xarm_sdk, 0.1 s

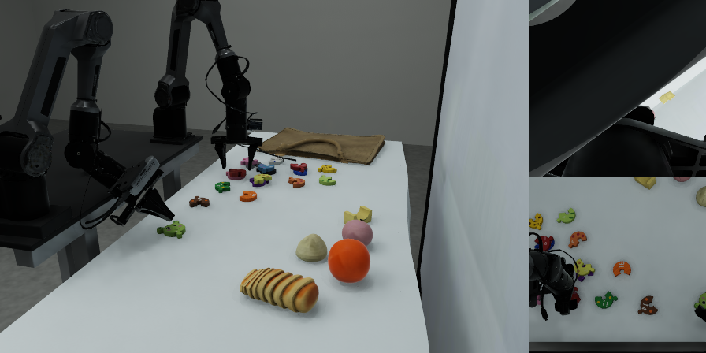R 180 -117 42, 74 21 -64, 24 80 54, 0. L 215 247 43, -1 0 -100, -99 -15 1, 67. Camera 627 -930 459, -25 91 -34, 96 27 0
right.set_servo_cartesian([180.4, -116.9, 41.9, 139.5, 33.1, 138.3])
right.set_gripper_position(0)
left.set_servo_cartesian([215.3, 247.4, 42.7, 179.3, 0.3, -81.5])
left.set_gripper_position(574)

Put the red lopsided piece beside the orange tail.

right.set_servo_cartesian([180.4, -116.9, 42.0, 139.5, 33.1, 138.3])
left.set_servo_cartesian([216.1, 247.4, 40.1, 179.4, 0.3, -82.0])
left.set_gripper_position(522)
